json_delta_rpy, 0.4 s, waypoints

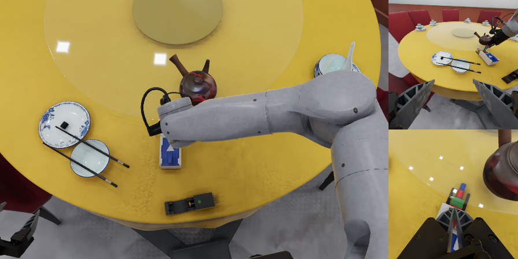R 456 23 59, 41 7 -91, 19 -98 1, 0. L 250 389 189, 73 -32 -60, -40 -92 1, 81. Camera 104 19 856, 37 -7 -93, -19 -98 0

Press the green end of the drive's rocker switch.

{"right": {"position": {"x": -4.4, "y": 0.4, "z": 6.6}, "rotation": {"roll": 0.0, "pitch": 0.2, "yaw": 1.0}}, "left": {"position": {"x": 0.0, "y": 0.0, "z": 0.2}, "rotation": {"roll": 0.1, "pitch": 0.3, "yaw": -0.5}, "grip": 1.00}}
